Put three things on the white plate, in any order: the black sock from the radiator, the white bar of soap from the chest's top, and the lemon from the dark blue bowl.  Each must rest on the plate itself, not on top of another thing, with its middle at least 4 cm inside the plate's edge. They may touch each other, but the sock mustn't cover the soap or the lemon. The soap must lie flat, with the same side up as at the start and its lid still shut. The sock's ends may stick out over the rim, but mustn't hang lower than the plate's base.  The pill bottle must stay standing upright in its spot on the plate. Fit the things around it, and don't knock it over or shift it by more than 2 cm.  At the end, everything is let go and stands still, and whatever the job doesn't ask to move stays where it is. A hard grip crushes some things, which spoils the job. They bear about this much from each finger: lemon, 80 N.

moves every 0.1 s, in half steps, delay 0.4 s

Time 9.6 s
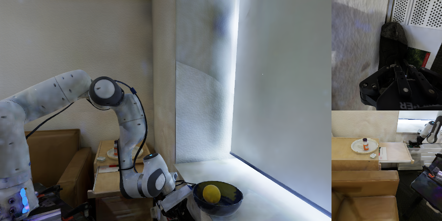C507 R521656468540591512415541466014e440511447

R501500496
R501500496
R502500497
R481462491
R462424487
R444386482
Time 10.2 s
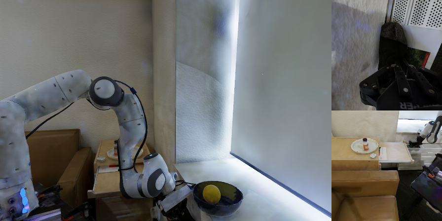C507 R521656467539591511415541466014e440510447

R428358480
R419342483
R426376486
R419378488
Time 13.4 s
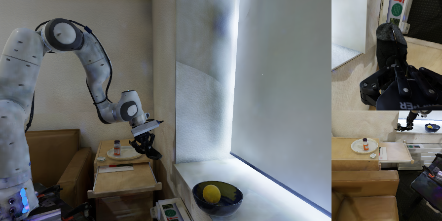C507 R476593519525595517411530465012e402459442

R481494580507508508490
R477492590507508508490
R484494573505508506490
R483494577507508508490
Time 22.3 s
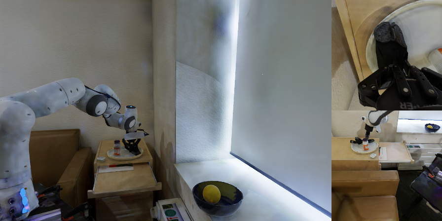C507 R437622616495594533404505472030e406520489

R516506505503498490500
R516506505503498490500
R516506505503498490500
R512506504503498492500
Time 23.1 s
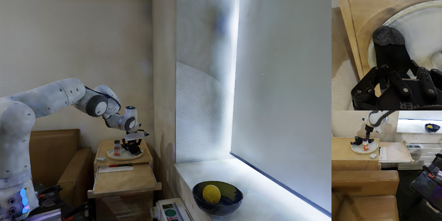C507 R438623616498594534405508471051e406520489

R502414501
R498376496
R493350490
R468360466490492503500
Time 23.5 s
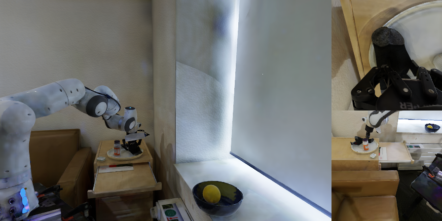C507 R439623617498594534405509471051e406519489

R446380446485486504500
R422424423479472502505
R410458410477460498505
R404484400475452497507
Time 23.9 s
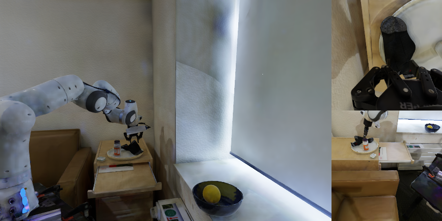C507 R441605621501593538406514470051e405512488

R402496397475450494500
R423496409478462496500
R424494407479462495500
R422492406479458495500
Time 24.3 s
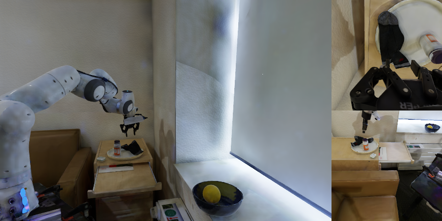C507 R431596616498595531411513456056e404501485

R434490414484464495500
R428488413482462494506
R424486407480458493506
R435486416482466494505
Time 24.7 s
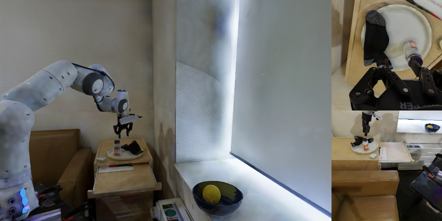C507 R421597608496597523422512438059e402494483

R429486414482464494500
R427486410480460493500
R438488418482464494500
R432488416482462494506
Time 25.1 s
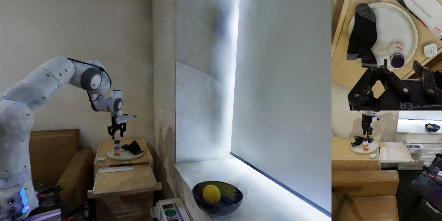C507 R411598602496599516435510425065e400489481

R429488414481458491506
R441488422483466493505
R445510426486470492500
R453528431486472492500
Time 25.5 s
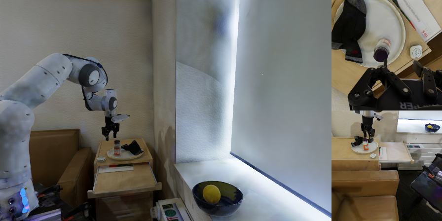C507 R402598595496599510449506414066e398485479

R463532438488476493500
R475538450491484496500
R486540465494490498500
R496540475497494500500
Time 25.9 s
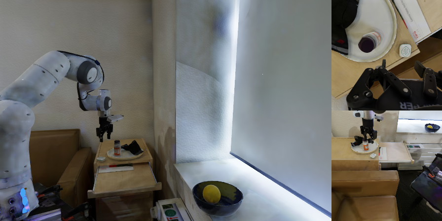C507 R394601589499600504463503407071e396483479

R497540483
R498534486
R495528486
R493522490
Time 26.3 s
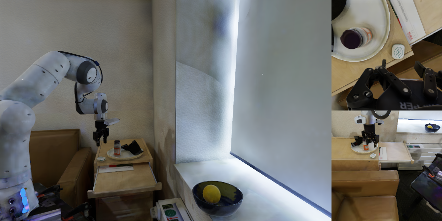C507 R391607584500600500468500405071e395484479

R493518490
R493516490
R494516491
R494512491
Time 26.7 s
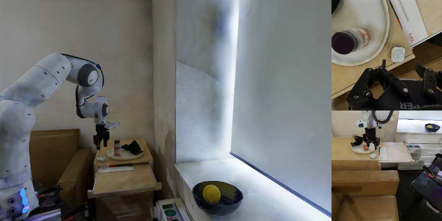C507 R391612584499600500468499405071e396486481

R496506492
R495502494
R495498494
R495496494
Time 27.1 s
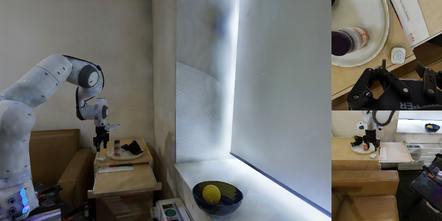C507 R391615583499600500469499405071e396487481

R495496494
R495496494
R495496494
R495496494
R495498494
R498498493
R499498492
R500498493
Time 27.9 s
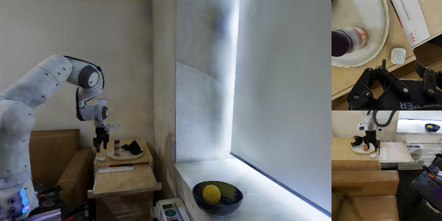C507 R391615583499600500469499405071e396487482

R500498493
R500498493
R500498493
R500498493
R500498493
R500496493
R500496493
R502494494
R504494495
R504494495
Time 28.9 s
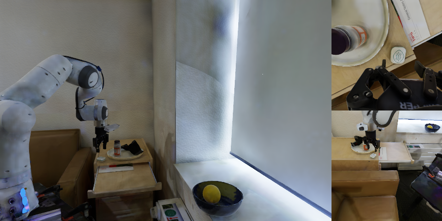C507 R390616583499600500469499405071e396487482

R504494495
R504494495
R504494495
R502524497
R501554496501502498500
R500562497
R496570502
R492570507
R492564511
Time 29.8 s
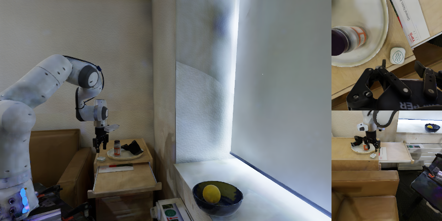C507 R391617582500600500470500405071e396488482

R492560514499506502500
R494544518499506502500
R496530522500506500500
R497520525500506500500
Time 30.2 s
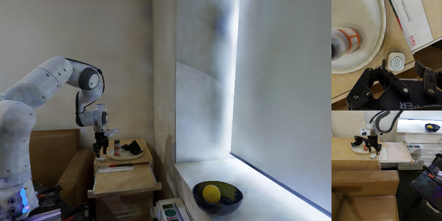C507 R391625580500600500471500404071e397491484

R496516522500506500500
R496514522500506500460
R496516519500506500460
R497516518500506500460
